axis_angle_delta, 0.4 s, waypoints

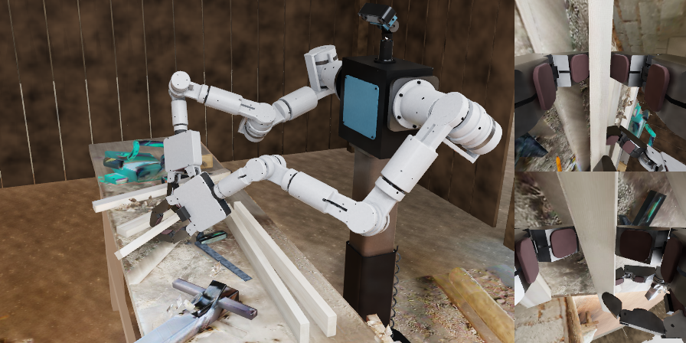R 637 -182 59, 8 52 -85, -49 77 42, 16. L 760 -82 62, 55 -58 -60, 40 -44 80, 22. Camera 1034 1613 878, -32 -88 -34, -94 34 0

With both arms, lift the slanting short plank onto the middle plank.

right position: 0.0 -1.0 1.5; rotation: -0.65 -0.74 -0.17 4.3; gripper: 0.5
left position: 0.1 -1.3 1.6; rotation: -0.70 -0.72 -0.01 4.9; gripper: 2.2
